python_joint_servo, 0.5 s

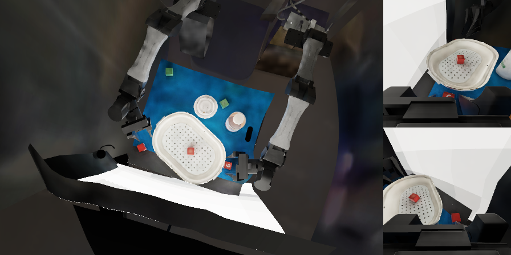R joints -9 140 119 -23 -42 -31, 611 -254 70, 64 57 -51, 66 -76 -2, 45. L joints -3 160 146 -39 56 47, 607 96 20, 29 -85 -44, -94 -33 2, 60. Camera 660 -36 1505, -10 -4 -99, -34 94 0
right.servo_j([-0.164, 2.442, 2.080, -0.393, -0.730, -0.541])
right.gripper.move(0.045)
left.servo_j([-0.052, 2.788, 2.542, -0.677, 0.983, 0.818])
left.gripper.move(0.060)

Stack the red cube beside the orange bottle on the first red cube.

right.servo_j([-0.163, 2.435, 2.079, -0.385, -0.730, -0.539])
right.gripper.move(0.046)
left.servo_j([-0.052, 2.786, 2.538, -0.674, 0.983, 0.816])
